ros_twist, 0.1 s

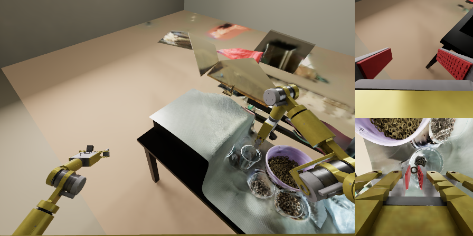R 562 -427 180, 0 0 -100, -68 73 0, 15. L 564 422 127, 73 1 -68, 0 -100 -2, 83. Base. Camera 60 0 927, 68 0 -73, -1 -100 0

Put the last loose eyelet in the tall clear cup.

right_twist: {linear: {x: -0.009, y: -0.008, z: -0.061}, angular: {x: -0.07, y: -0.10, z: -0.17}}
right_gripper: {position: 0.009}
left_twist: {linear: {x: 0.000, y: 0.000, z: 0.000}, angular: {x: 0.00, y: 0.00, z: 0.00}}
left_gripper: {position: 0.083}
cmd_vel: {linear: {x: 0.000, y: 0.000}, angular: {z: 0.00}}
